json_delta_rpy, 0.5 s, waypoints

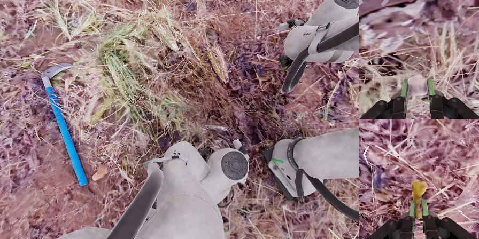R 332 -452 61, -7 7 -100, -5 -100 -6, 15. L 100 1 38, 3 5 -100, -99 -11 -3, 33. Camera 143 103 933, 18 -8 -98, -41 -91 0

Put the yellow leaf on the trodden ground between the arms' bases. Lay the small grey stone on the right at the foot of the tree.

{"right": {"position": {"x": 4.6, "y": 9.8, "z": 14.5}, "rotation": {"roll": 0.0, "pitch": 0.2, "yaw": 2.6}, "grip": 0.15}, "left": {"position": {"x": 91.7, "y": 30.2, "z": 129.4}, "rotation": {"roll": -0.4, "pitch": 0.3, "yaw": 3.0}, "grip": 0.00}}
